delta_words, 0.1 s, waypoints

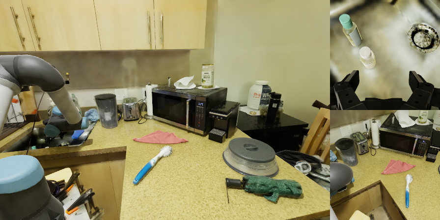R -796 546 956, -47 85 23, 41 -2 91, 72. Camera 542, -1 33 94, 100 2 0

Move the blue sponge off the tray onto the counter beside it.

R right 50 up 60 near 10 tipaway 1 cw 13 tipleft 3 close 1
